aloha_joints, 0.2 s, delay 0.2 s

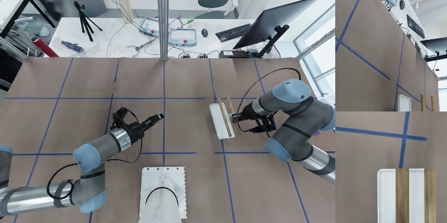R joints 46 -92 126 -89 122 -132, 366 -408 193, -2 3 -100, -11 99 3, 16. L joints -12 -111 -116 -140 -67 -101, 353 12 288, 55 -67 -51, 14 -52 84, 46. Camera 191 -19 814, 35 -2 -94, -2 -100 1
[-0.209, -1.945, -2.030, -2.447, -1.169, -1.755, 0.52, 0.802, -1.602, 2.203, -1.560, 2.138, -2.298, 0.18]

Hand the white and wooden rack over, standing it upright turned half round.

[-0.209, -1.946, -2.029, -2.447, -1.169, -1.755, 0.52, 0.820, -1.743, 2.077, -1.318, 2.152, -2.659, 0.00]
